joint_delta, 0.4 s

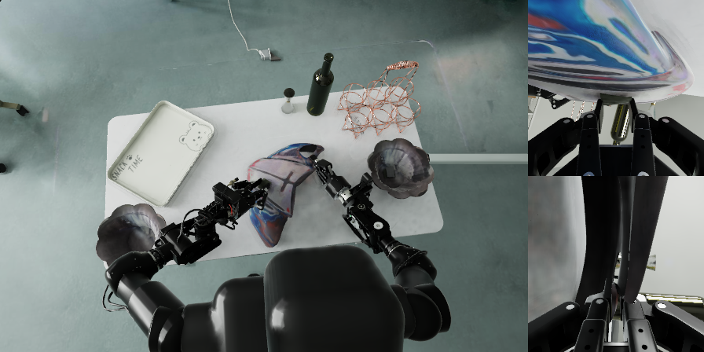R joints 17 -10 47 55 -54 6 22, 480 -150 66, 86 46 -20, 19 6 98, 10. L joints -32 27 -20 -91 111 -1 8, 391 39 100, 59 -68 -45, 64 72 -26, 33. Camera 74 49 1166, 31 -1 -95, -8 -100 -1

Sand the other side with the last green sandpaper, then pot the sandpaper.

R497499496497500502492490 L486485516460523470545467
